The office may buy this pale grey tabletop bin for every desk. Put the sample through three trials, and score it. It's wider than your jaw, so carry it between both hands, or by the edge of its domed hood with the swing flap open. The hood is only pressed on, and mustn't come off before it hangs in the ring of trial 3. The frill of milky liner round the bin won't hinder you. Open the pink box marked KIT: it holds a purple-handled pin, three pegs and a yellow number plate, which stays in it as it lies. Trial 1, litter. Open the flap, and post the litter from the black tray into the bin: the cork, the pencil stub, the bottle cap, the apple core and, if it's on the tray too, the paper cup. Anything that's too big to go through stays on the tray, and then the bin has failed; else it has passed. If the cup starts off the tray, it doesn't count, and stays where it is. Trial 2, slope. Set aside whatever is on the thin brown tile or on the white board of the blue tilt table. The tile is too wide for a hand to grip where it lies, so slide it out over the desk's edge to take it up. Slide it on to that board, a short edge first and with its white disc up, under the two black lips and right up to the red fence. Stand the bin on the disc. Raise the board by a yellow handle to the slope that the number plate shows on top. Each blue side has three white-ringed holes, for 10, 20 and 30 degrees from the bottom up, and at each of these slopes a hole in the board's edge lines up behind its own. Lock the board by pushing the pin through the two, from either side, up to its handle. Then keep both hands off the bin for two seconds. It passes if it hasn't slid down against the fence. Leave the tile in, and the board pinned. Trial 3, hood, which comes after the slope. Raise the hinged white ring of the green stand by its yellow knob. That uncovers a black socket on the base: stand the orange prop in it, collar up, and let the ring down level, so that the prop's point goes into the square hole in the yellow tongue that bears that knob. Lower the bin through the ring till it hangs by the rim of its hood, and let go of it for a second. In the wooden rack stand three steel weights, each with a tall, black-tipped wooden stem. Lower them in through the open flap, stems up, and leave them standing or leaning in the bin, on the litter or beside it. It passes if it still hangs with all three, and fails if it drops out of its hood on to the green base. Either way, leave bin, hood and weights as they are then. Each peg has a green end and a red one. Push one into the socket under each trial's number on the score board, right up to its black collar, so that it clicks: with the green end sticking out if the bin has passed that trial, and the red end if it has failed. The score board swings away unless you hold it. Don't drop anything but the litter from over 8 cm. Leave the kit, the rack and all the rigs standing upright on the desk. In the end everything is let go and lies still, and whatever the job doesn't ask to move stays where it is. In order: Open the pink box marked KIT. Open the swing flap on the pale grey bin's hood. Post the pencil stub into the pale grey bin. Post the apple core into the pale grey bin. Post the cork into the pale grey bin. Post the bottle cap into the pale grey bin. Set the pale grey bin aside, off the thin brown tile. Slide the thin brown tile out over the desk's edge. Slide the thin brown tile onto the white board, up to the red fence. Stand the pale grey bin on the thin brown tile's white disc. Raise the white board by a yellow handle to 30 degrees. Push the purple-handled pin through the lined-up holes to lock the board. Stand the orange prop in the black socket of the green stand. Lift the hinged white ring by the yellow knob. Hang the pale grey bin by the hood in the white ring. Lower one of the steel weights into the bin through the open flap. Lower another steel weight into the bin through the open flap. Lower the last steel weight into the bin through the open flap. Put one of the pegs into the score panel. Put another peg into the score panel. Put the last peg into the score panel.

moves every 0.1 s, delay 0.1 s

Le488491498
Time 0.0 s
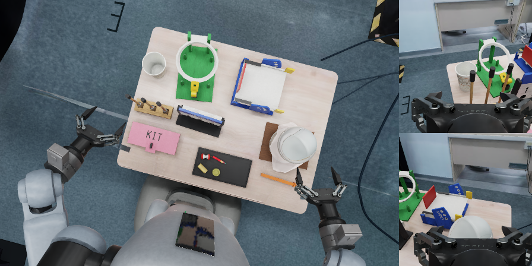C587 R587717238497557582600502502103e550672094 L430720278540559570587499450104e408683135

Le477482497
L500502499e472477497
L500502498e472476498
L500502498e472475499
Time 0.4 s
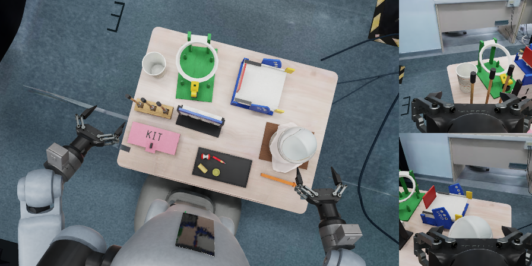C587 R587717238497557582600502502103e550672094 L430720278540558570587500451104e400677134

L500502498e473475501
L500502498e474474503
L500502498e474474504
L500502498e475474506
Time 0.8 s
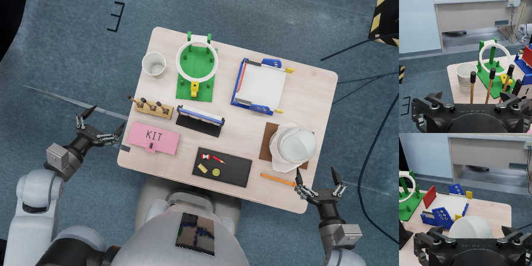C587 R587717238497557582600502502103e550672094 L430720278540558570587500451104e389666135

L501502498e476474508
L501502499e476473509
L500502498e477473511
L500502498e478473512
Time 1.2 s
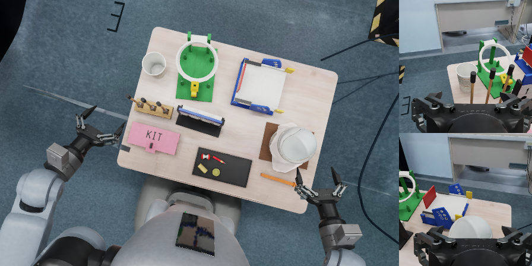C587 R587717238497557582600502502103e550672094 L430720278540558570587499451104e379656139

L500502498e479473513
L500502499e484478512
L499501499
hold
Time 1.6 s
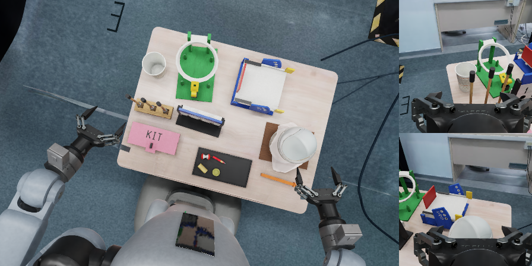C587 R587717238497557582600502502103e550672094 L431720278541559570587499450104e373648143

hold
hold
hold
L501508495500500500460
L503515490500500500460
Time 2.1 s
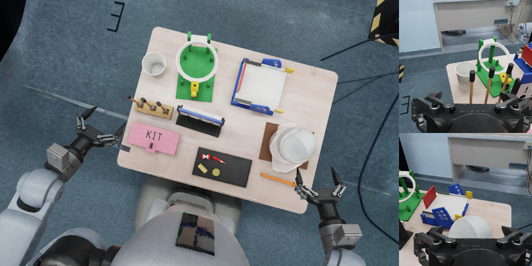C587 R587717238497557582600502502103e550672094 L431720277541559570587500450100e373647143

L505525482499500500460
L506529479499500500460
L505525482499499500460
L506524483499499500469
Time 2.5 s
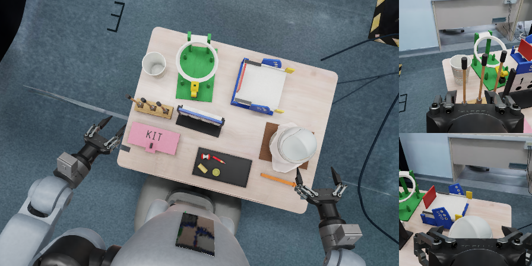C587 R587717238497557582600502502103e550672094 L433729271541559570587500450044e374647141

L509526481500500500484
L510530478499500500495
L506521485
L507520485
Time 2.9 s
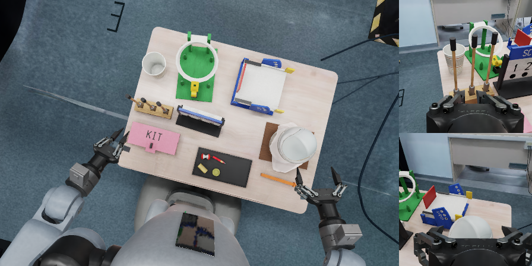C587 R587717238497557582600502502103e550672094 L437740263541559570587499450021e377648139

L510524483
L512531477499499499500
L507521485
L507522485499495499500
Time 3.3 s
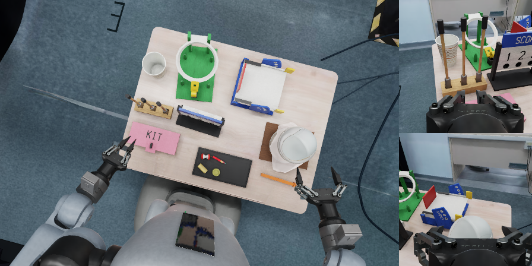C587 R587717238497557582600502502103e550672094 L441747257541559570587499451021e379651137

L509525484500491498500
L513530478499490496500
L507521486499494498500
L506519488499495500500
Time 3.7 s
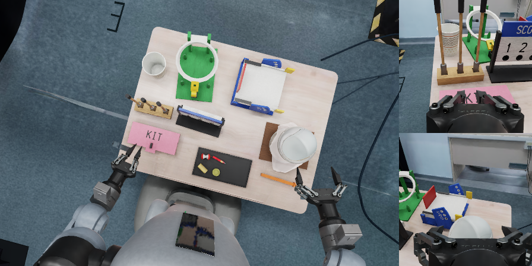C587 R587717238497557582600502502103e550672094 L445758250534558574592495461021e388656131

L506517491501494501500
L508518488500494500500
L505515491500495501500
L505512493500497501500
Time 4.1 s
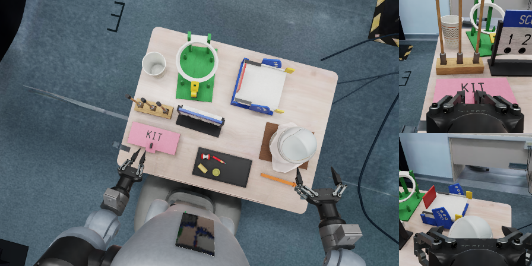C587 R587717238497557582600502502103e550672094 L446763247528558577595497468021e393660128

L505510495500497501500e501506502
L503508497e497506504
L504507497501499501500
L502507498
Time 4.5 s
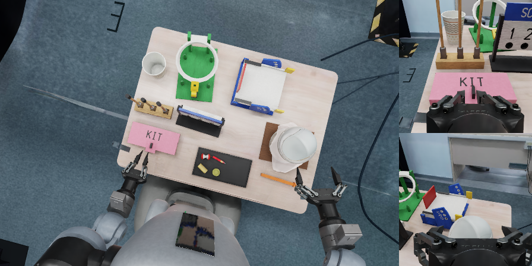C587 R587717238497557582600502502103e550672094 L447766245524558578596499472021e395662128

L504507497500498501500
L503506498e497506505
L504505498500498500500e493505507
L501503499
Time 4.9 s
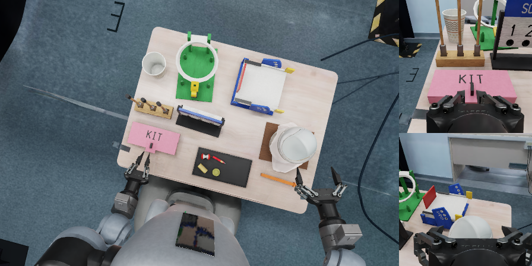C587 R587717238497557582600502502103e550672094 L448768244521557579597500474021e396664128

L502502499
hold
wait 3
L504505505
L506508510
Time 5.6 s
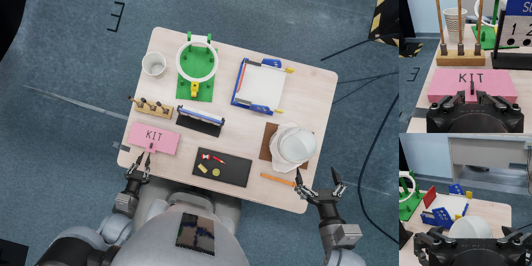C587 R587717238497557582600502502103e550672094 L449769245521557579597500475021e395665130

L504506508
L503506506e495508508
L503507506e494509510
L504506508
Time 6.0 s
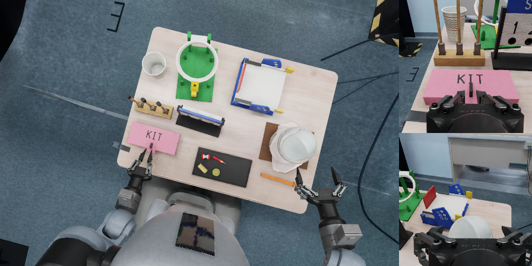C587 R587717238497557582600502502103e550672094 L450772248521557579597500475021e395669132

L503504504
L501503503
L501504504
L502504505
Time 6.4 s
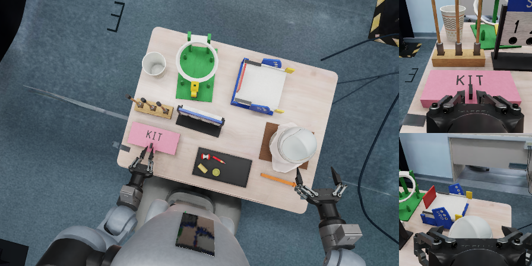C587 R587717238497557582600502502103e550672094 L451773250521557579597500475021e395672134

L502504504
L502504503e496505506
L501503502500501500479e496503505
L501501501500501500479
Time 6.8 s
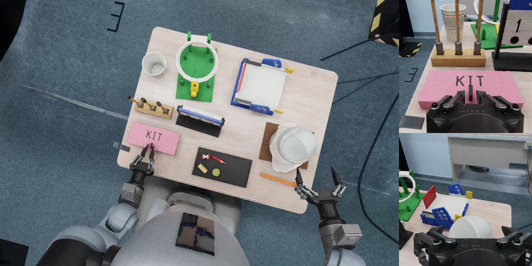C587 R587717238497557582600502502103e550672094 L452775252521557579597500475013e394674136

L500500500500500500488
L500500500500500500494
L500500500500500500494
L500500500500500500494
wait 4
L500496501494500502494
L500492502487500503494
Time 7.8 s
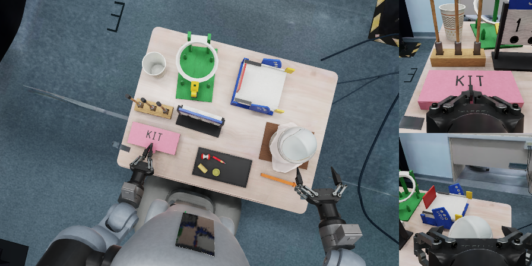C587 R587717238497557582600502502103e550672094 L452775252520560577597500474007e394674136

L501486504485500504494
L502484506484500504494
L503484508484500504494
L503483510485500504494
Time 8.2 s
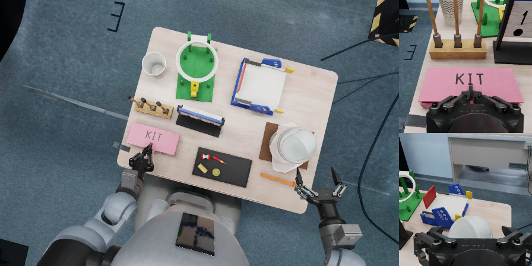C587 R587717238497557582600502502103e550672094 L452772252516577562597500474007e392675139

L504484511485500504494
L504484512485500504494e438516592
L504485513485503505494e433506618
L504486511484503506494e451500622
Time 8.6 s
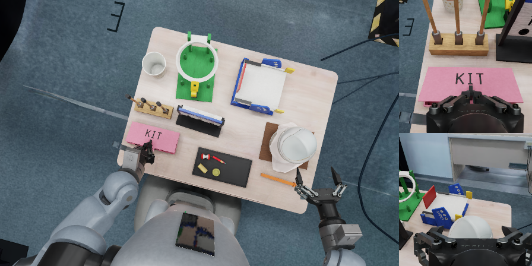C587 R587717238497557582600502502103e550672094 L452768254511591539597498476007e380683165

L503486512482502506494e471499615
L502486514482502507494e488498603
L500488517482502507494e500497590
L499489519484501506494e507495577
